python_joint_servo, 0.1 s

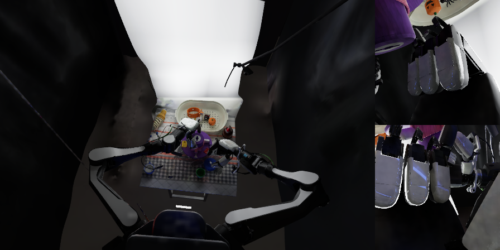R joints -49 -42 51 -14 35 -3, 344 -122 111, -32 91 -28, -95 -29 13, 51, tips 34 110 73, 37 34 79, 22 74 7, 37 72 -7, 50 71 -23. L joints 12 -74 56 80 35 -37, 448 -42 125, -14 -63 -76, 98 -21 0, 70, tips 21 -119 81, 21 -23 83, 19 -76 9, 34 -74 0, 49 -77 -18. Camera -94 -8 1162, 52 1 -86, 4 -100 1
right.servo_j([-0.851, -0.739, 0.887, -0.251, 0.607, -0.059])
right.gripper.move(0.051)
right.move_thumb(0.034, 0.110, 0.073)
right.move_index(0.037, 0.034, 0.079)
right.move_middle(0.022, 0.074, 0.007)
right.move_ring(0.037, 0.072, -0.007)
right.move_little(0.050, 0.071, -0.023)
left.servo_j([0.214, -1.299, 0.973, 1.393, 0.617, -0.654])
left.gripper.move(0.070)
left.move_thumb(0.021, -0.119, 0.081)
left.move_index(0.021, -0.023, 0.083)
left.move_middle(0.019, -0.076, 0.009)
left.move_ring(0.034, -0.074, 0.000)
left.move_little(0.049, -0.077, -0.018)

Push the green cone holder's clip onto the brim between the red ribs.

right.servo_j([-0.889, -0.686, 0.776, -0.349, 0.648, -0.177])
right.gripper.move(0.068)
right.move_thumb(0.034, 0.114, 0.073)
right.move_index(0.037, 0.030, 0.079)
left.gripper.move(0.025)
